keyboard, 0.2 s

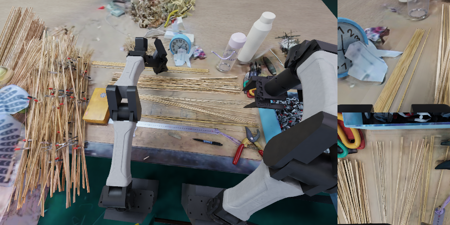R 310 454 299, 1 98 19, -9 19 -98, 73. L -19 572 577, 79 48 39, 35 16 -92, 11. Camera 598, 0 89 46, 100 0 0

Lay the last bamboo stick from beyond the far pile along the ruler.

L> f8 s1 k1
